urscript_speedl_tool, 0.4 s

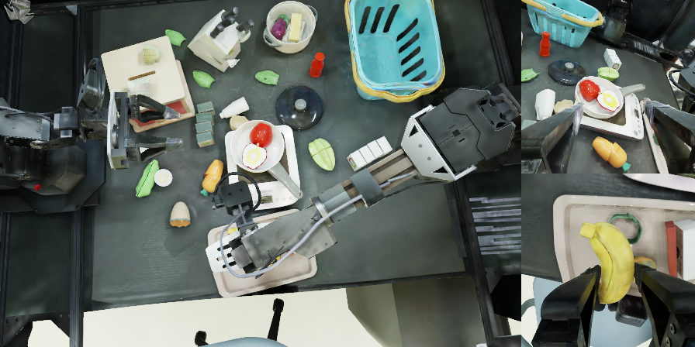R -29 703 -4, -11 99 2, 94 10 32, 31. L -160 596 210, 97 21 11, 19 -38 -91, 60. Camera 783, -1 98 21, 100 1 0

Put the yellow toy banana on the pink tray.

speedl(in_tool([-0.029, -0.028, 0.088, -0.01, 0.00, -0.01]), a=5) # right
rq_move(253) # right
speedl(in_tool([0.000, 0.000, 0.000, 0.00, 0.00, 0.00]), a=5) # left
rq_move(0) # left
